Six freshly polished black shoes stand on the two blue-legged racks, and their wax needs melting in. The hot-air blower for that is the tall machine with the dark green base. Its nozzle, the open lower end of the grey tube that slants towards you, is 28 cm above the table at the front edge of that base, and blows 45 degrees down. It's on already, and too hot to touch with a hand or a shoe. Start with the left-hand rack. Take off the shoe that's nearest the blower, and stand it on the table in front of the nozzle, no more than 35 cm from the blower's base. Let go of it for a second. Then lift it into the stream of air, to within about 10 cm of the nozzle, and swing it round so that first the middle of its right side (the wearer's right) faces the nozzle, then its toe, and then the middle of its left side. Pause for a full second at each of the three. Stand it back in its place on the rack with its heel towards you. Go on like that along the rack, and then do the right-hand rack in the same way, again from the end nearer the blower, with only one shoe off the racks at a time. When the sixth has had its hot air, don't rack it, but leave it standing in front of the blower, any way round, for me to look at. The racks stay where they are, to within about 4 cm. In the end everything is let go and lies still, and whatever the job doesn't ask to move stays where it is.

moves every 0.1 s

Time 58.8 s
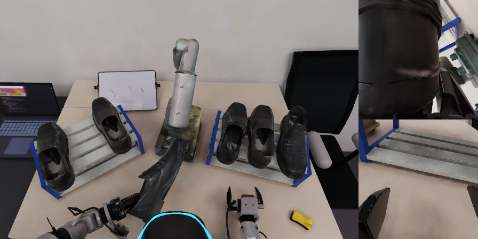C553 R560696320509522597599485494086e547683231 L473676305588504548473587542007e419641255

L491502488510500503494
L494502489508500502494
L496501489508500501494
L496502489507500501494
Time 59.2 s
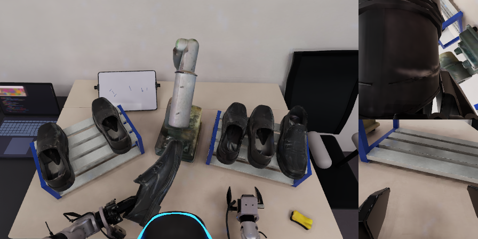C553 R560696320509522597599485494086e547683231 L471675302587500549471581551007e419640253

L495502489507500502494
L495502489507500502494
L497503490504501501494
L499503492
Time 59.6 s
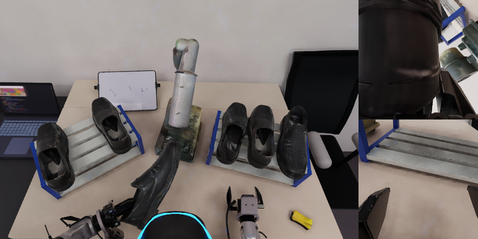C553 R560696320509522597599485494086e547683231 L469675301587497549470577556007e419639253

L500504494
L500505495
L500505495
L500503496
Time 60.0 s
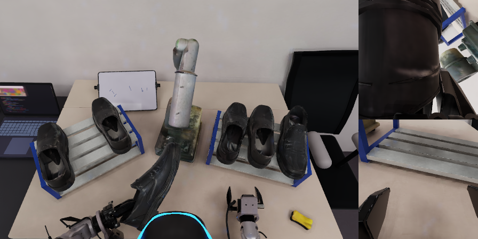C553 R560696320509522597599485494086e547683231 L469675300587498549470577557007e419639252

L500502498
hold
hold
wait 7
L512497507504502503494
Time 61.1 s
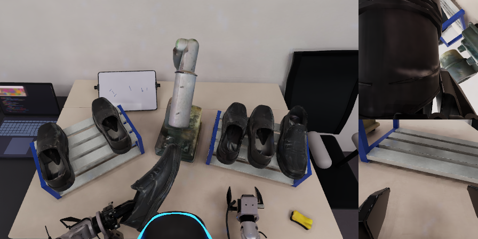C553 R560696320509522597599485494086e547683231 L469676300587499549470577557007e419640253

L525493515508504507494
L523493515508504506494
L524488514508504508494
L525485516509504512494
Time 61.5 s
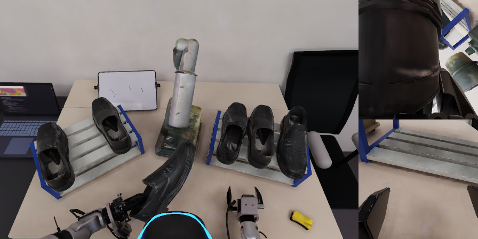C553 R560696320509522597599485494086e547683231 L477673305590502544466569564007e419642255

L525483514510504511494
L524478514511504512494
L523474517513502515494
L524467518517503517494
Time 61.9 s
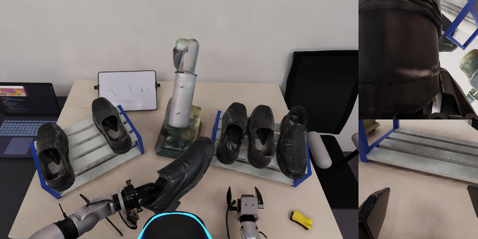C553 R560696320509522597599485494086e547683231 L486666310591511540461553575007e419640259

L522469515517502517494
L517472514516501518494
L514471514516500518494
L510473513516500518494
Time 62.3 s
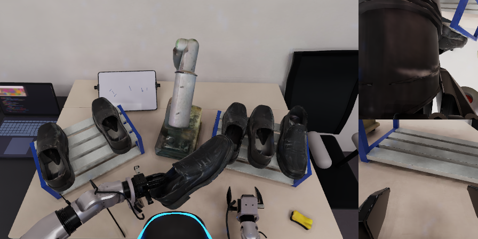C553 R560696320509522597599485494086e547683231 L493657313589524538456529585007e421638264

L506475512516499518494
L502477511515498519494
L499477512516497519494
L494476510515496519494
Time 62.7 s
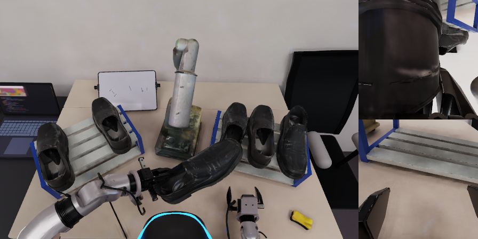C553 R560696320509522597599485494086e547683231 L495651314583539540455504589007e423634268

L490476509514496519494
L484474507514494519494
L480473505514493519494
L472473499513491519494
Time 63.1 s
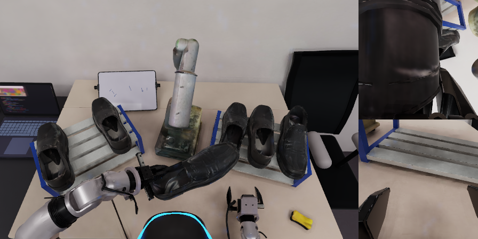C553 R560696320509522597599485494086e547683231 L491644313571552548456479588007e425628268

L467474495512490518494
L464486494510488518494
L465497495509487518494
L476511511510488519494
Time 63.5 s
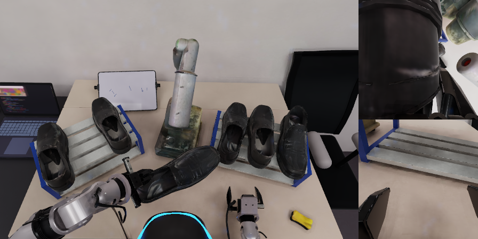C553 R560696320509522597599485494086e547683231 L481641309554562557456463582007e424624264

L487517527512491519494
L500520533512497519494
L501516533512498518494
L501506527510499513494
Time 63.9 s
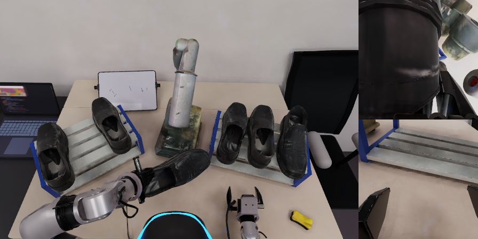C553 R560696320509522597599485494086e547683231 L481652316537569562468446578007e429624273

L501500520509501513494
L501497516509503515494
L505490514511504517494
L506483515513504516494e519477506
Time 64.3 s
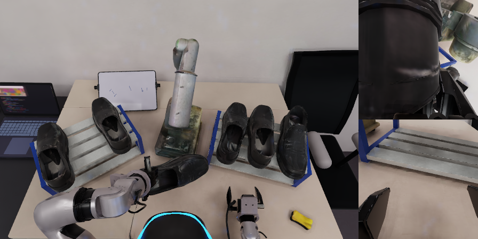C553 R560696320509522597599485494086e547683231 L483654318529573562487439578007e434622279

L507476519514501513494e520474502
L506475522514499511494
L504482519510497505494
L499484516509496501494
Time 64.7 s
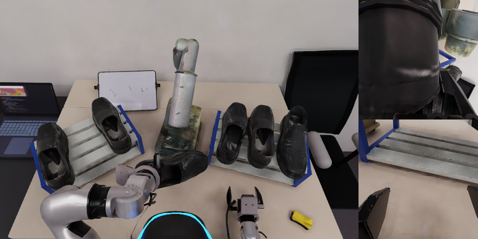C553 R560696320509522597599485494086e547683231 L486651320522572566499432573007e440615280

L497485512508496498494
L499485511508497498494
L499485511508497498494
L499486510507497498494
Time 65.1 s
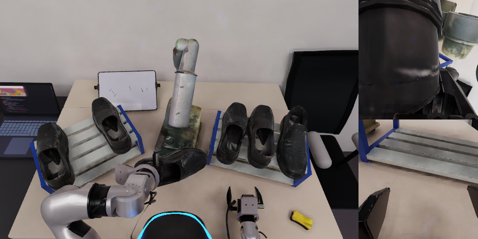C553 R560696320509522597599485494086e547683231 L485650321521571568497431572007e440615280

L500488508506498498494
L500491505504499499494
L501495502
L500498501
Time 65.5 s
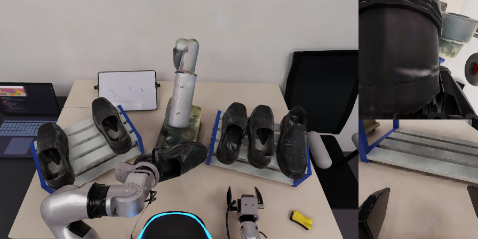C553 R560696320509522597599485494086e547683231 L485647323520567572495427569007e440615279

hold
hold
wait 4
L492504494498500495494
L484508488497499489494
